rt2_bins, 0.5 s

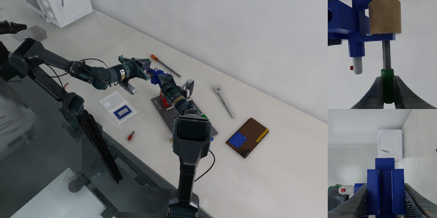R 322 82 223, 31 95 -1, 0 -2 -100, 34. L 304 148 292, 96 -5 -28, 5 100 -2, 12. Camera -153 -356 907, 44 39 -81, 67 -75 0

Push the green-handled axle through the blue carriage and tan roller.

0 128 128 130 129 128 127 255 129 129 123 126 128 128 255
